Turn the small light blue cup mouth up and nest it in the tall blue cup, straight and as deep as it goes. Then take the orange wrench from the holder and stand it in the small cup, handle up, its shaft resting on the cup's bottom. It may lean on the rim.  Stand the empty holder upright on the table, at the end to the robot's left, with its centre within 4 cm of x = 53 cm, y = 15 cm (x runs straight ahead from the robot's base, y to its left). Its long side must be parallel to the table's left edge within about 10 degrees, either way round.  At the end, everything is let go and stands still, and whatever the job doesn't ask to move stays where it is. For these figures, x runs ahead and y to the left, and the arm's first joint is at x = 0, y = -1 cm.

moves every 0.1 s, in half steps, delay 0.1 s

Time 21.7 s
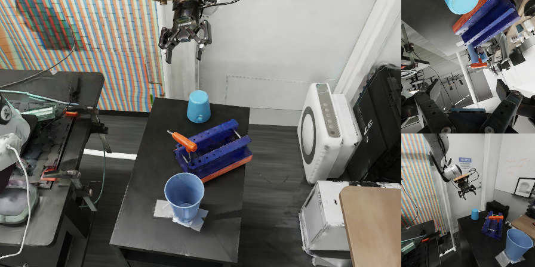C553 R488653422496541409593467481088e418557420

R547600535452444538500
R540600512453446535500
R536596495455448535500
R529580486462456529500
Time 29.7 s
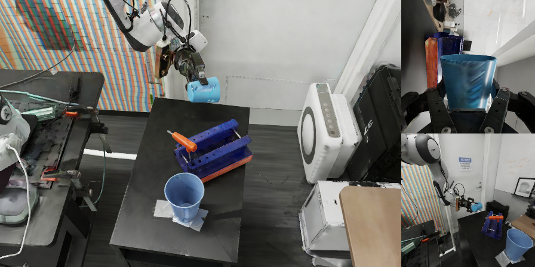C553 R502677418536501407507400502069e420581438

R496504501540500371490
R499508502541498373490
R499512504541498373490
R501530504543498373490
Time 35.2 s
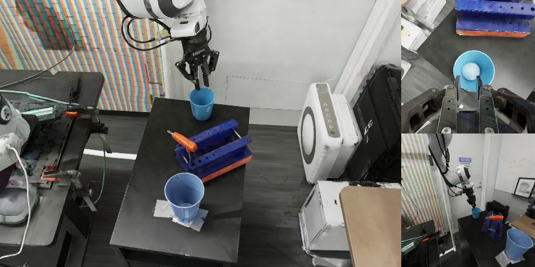C553 R500679427514595471416495446027e411542404

R494496470547452529494
R494498479539458523500
R492498494526470514500
R491500504515480509500
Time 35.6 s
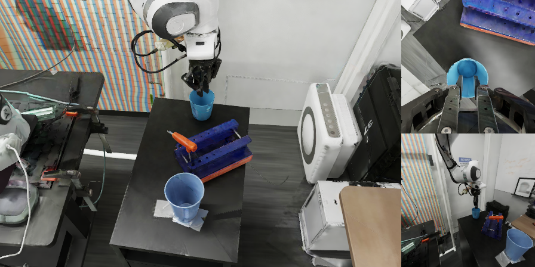C553 R501678421502600495429498430020e412541392

R490504511507488504500
R491504513505492503500
R492504508503494503500
R493504504503494503500
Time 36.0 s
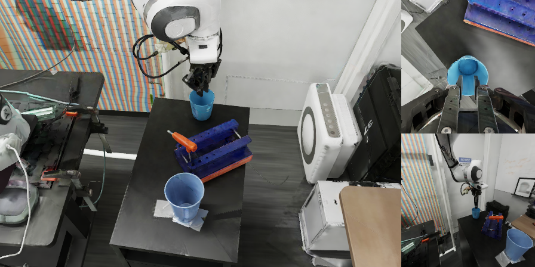C553 R501678422501600499432500427020e412541390

R496502499
R497502497
R497500497
hold
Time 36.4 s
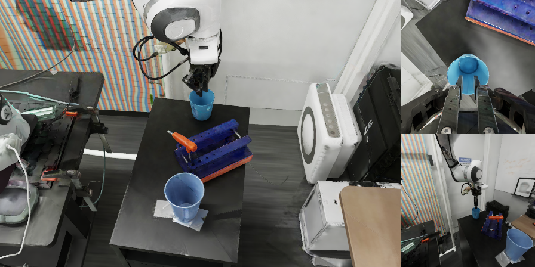C553 R500679422500600500434500425020e412541389

hold
hold
hold
hold
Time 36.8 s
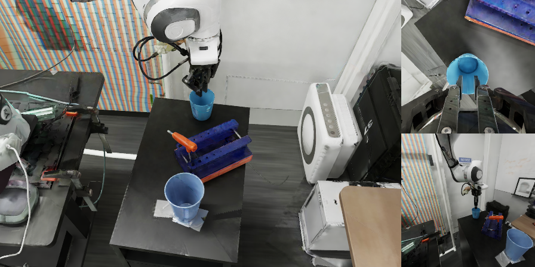C553 R500679423499600501434500425020e412542389

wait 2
R502512499
R504524499
R504538499
R504546499
R510550499
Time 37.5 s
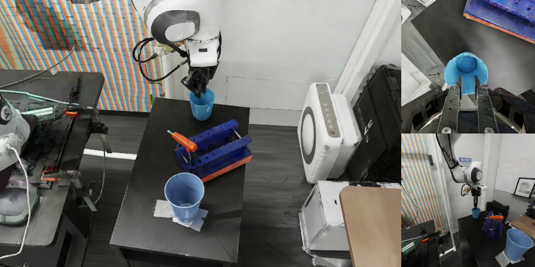C553 R499681423498600501434499425020e413542389

R514550498
R516538500498500494500
R518526499496500493500
R521514501496500493500
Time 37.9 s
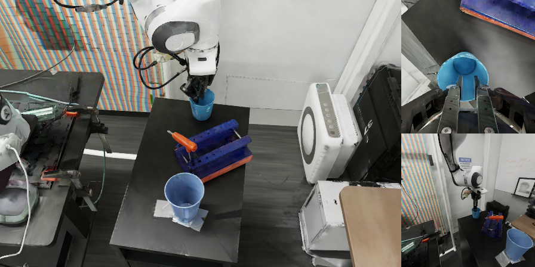C553 R497687422496600502434499425020e416545388

R521504501496500493500
R521502501496500493500
R521500501496500493500
R519502501496500493535
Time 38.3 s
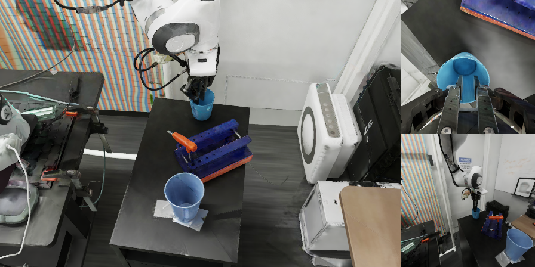C553 R498687422497600502434499425020e417545388

R519502501496500493535
R516502500496500493533
R516502500496502493522
R515502500497502495513
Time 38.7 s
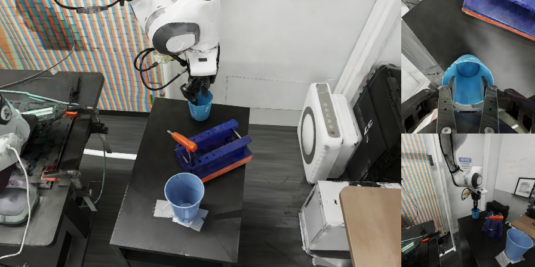C553 R498687422498600501434500425043e417545389

R511504501497502497511
R506502500499502498511
R504504501500502500511
R502504499500500500511
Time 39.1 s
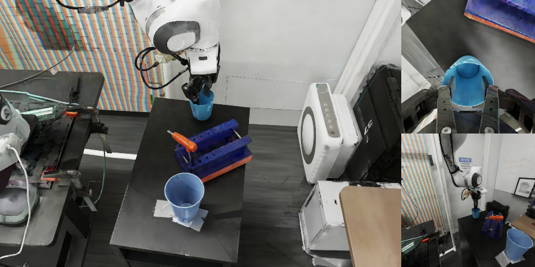C553 R500687423500600500434500425045e417545390

R502504499500500500511
R500504500501500502511
R498504501501500502511
R498484499501500502511
R498466499501500502511
R498440499501500502511
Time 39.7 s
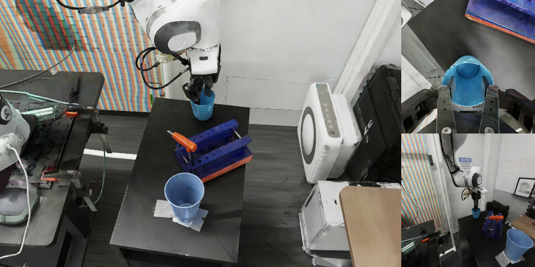C553 R501687423500600500434500425045e417545390

R494416500501500502511
R487408499501500502511
R483408498501500504511
R478430495501498504511
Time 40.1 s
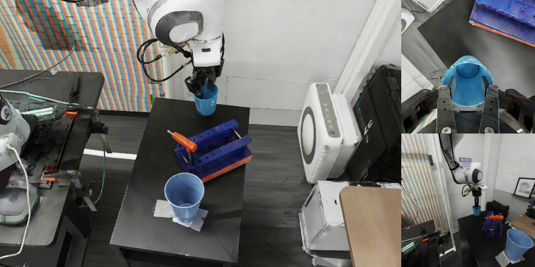C553 R503680423502600499433501426045e414543390

R476452496502498506511
R476472496503496505511
R474482496503496505511
R474484496503496505511
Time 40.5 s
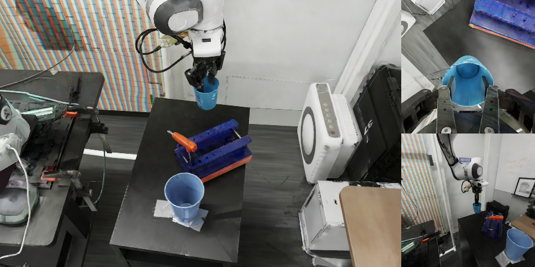C553 R503674423502600498432500426045e411541390

R474484496503496505511
R478484495503496503511
R482484496501498502511
R489488497501498502511
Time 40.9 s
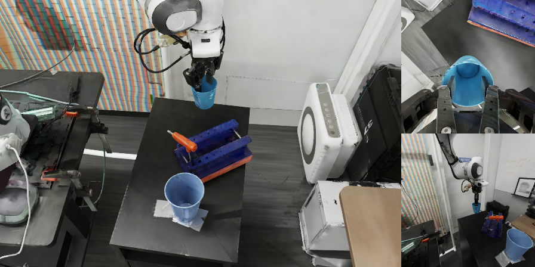C553 R501674423500600500433500425045e410540389

R494494500500500500511
R498500501500500500511
R502504499500500500511
R504504501500500500511
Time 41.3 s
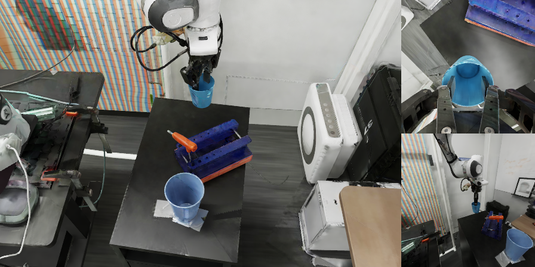C553 R499672422500600500434500425045e408538389

R504504501500500500511
R506504500500500500511
R506502500500500500511
R506504500500500500511
R506502500500500500511
R506502500500500500511
R506502500500500500511
R504478491500500500511
R504452482500500500511
R499412465500500500511
R493374452500500500511
R486356433500500500511
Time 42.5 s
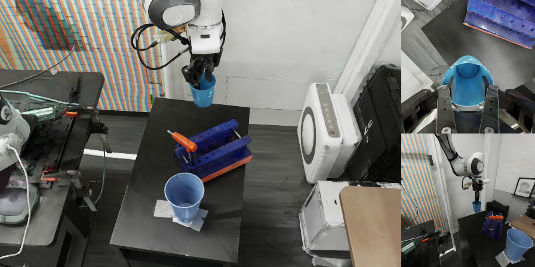C553 R501667420499600500434500425045e406537388

R480350416499500498511
R476382409498500499511
R472414408498500501511
R470442409498500501511
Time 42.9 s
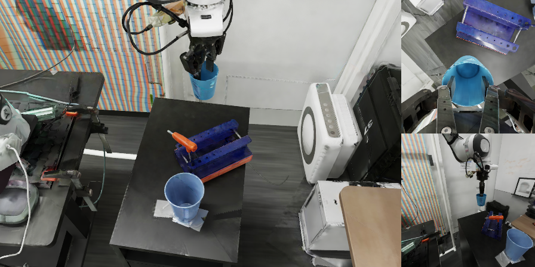C553 R501647408500600500434500425045e395530387

R472468433500500500511
R473480429500500500511
R472486425500500500511
R471486413500500500511
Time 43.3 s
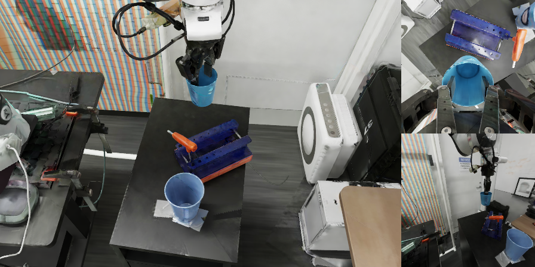C553 R500642396500600500434500425045e390528386

R473486429500500500511
R474484424500500500511
R473484422500500500511
R473482414500500500511
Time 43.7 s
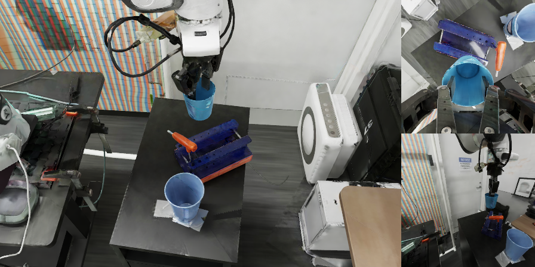C553 R498641384500600500434500425045e388528384

R475486430500500500511
R475486428500500500511
R474486426500500500511
R474484418500500500511
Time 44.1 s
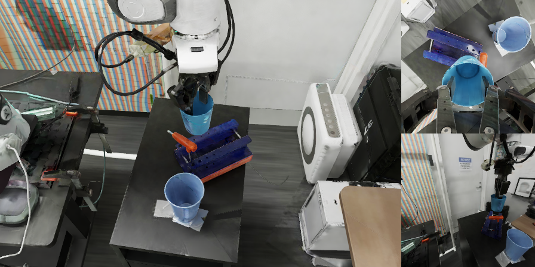C553 R497640372499600500434500425045e387527383

R476484434500500500511
R477484429499500498511
R481482427499500498511
R480482416500500500511
